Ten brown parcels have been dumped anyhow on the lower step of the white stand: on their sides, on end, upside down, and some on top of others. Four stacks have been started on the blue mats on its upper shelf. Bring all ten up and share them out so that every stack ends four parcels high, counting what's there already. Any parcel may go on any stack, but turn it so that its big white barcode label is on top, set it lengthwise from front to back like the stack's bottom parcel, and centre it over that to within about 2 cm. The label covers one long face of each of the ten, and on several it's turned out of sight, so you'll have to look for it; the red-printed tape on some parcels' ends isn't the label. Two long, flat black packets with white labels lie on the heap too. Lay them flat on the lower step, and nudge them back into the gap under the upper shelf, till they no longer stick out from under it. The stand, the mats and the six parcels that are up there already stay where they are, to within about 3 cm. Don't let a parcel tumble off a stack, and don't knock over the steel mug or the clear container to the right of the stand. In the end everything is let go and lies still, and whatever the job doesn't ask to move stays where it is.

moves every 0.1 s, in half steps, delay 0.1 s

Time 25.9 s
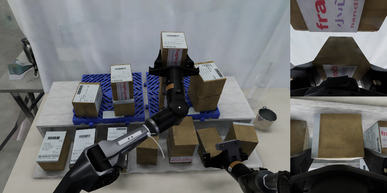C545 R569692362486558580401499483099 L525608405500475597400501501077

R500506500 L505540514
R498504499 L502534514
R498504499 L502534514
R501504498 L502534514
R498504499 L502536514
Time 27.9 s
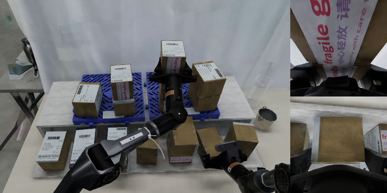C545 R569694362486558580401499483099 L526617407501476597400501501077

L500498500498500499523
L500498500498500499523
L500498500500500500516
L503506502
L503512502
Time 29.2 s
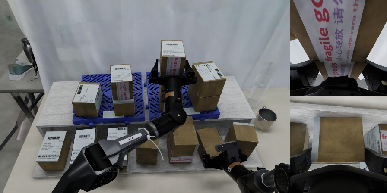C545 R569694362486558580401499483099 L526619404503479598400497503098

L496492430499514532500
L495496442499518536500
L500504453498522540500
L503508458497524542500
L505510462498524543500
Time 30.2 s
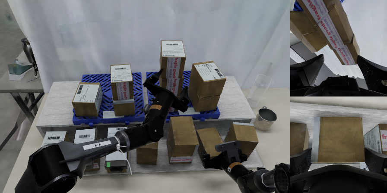C545 R569694362486558580401499483099 L526624386540496592421447532098

L496518472503526544500
L496520472506526544500
L496520475506526544500
L496522475506526544500
L493522475506526544500
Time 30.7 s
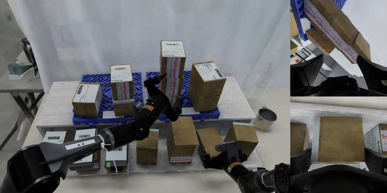C545 R569694362486558580401499483099 L525629382556510583447427544098

L492522477508526543500
L491522479508524543500
L491524479508524543500
L490524480508526543500
L488524482507526542500
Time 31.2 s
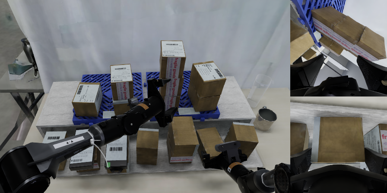C545 R569694362486558580401499483099 L524634378565525572479415548098

L488520486510526541500
L488514486512526541500
L488510489512526541500
L487510491512526541500
L484512491512524541500
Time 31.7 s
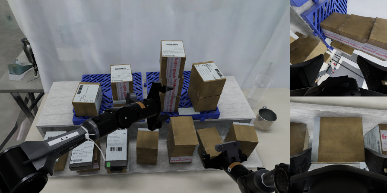C545 R569694362486558580401499483099 L522640375568542561514412545098

L483516493512524541500
L483520493510524541500
L485524494510524541500
L484530495508524543500
L482534494507524545500
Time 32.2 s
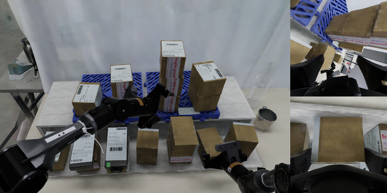C545 R569694362486558580401499483099 L518644373564557553545418534098

L481536492506524544500
L480536490506524544500
L479538488506522544500
L479538488504522545500
L477538484504522545500
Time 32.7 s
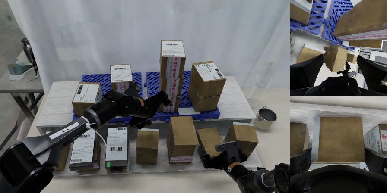C545 R569694362486558580401499483099 L513651372551573545572435523098

L482540477503524544500
L483540473502524546500
L483542473502522546500
L482542470502522546500
L481542469500522544500
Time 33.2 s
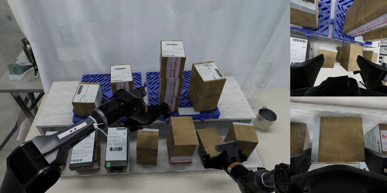C545 R569694362486558580401499483099 L508659367533586539592461510098

L482540470500520542500
L484536474499518539500
L486530478499514532500
L491524481500512524500
L493520485500510520500
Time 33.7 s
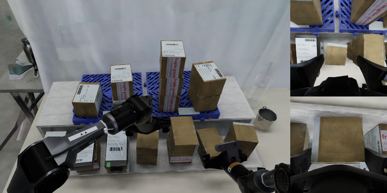C545 R569694362486558580401499483099 L504666362515592535599485499098

L497518488500508517500
L495518489498508516500
L497518490499506514500
L498516489499506514500
L500512490499506512500
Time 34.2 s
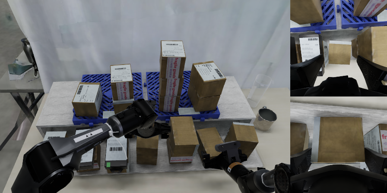C545 R569694362486558580401499483099 L503669360507594534600495495098

L500508493500504507500
L502504497
L504502498
L504502498
L504502498
L504502498
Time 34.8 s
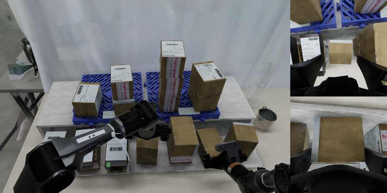C545 R569694362486558580401499483099 L503670359505594534600498493098

hold
hold
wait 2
L501526506493500500500
L500552510488500499500
L500546507488500499500
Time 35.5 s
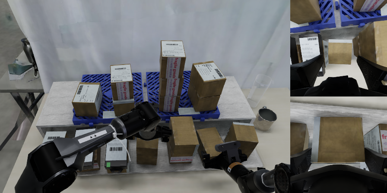C545 R569694362486558580401499483099 L503673359503595532600500492098

L501548508490498497500
L501548508488498499500
L503552507487500498500
L502540504490500497500
L504530505494500495500
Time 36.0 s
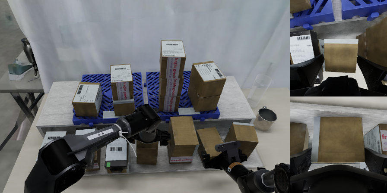C545 R569694362486558580401499483099 L503682361502597525600500492098

L504526505494498495500
L502528504494498495500
L500528503492498497500
L500524503494498495500
L500524503494498498500
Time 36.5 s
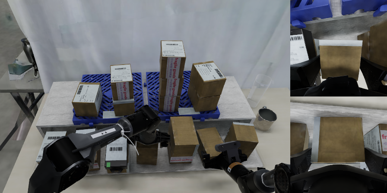C545 R569694362486558580401499483099 L503686361502598522600500492098

L502522504495498496500
L502520504495498496500
L502512504
L502506504
L503502502
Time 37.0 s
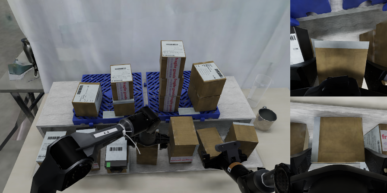C545 R569694362486558580401499483099 L503689361502598519600500492098

L503502502
L503502502
L503502502
hold
hold
hold
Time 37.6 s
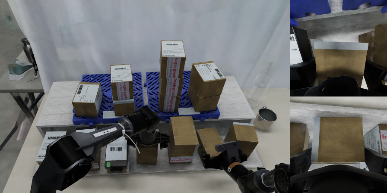C545 R569694362486558580401499483099 L504689362503598519600498493098

hold
hold
R500500500500500500461 L498502499499500502461
R500500500500500500461 L498502499499500502461
R500500500500500500475 L498502499500500500475
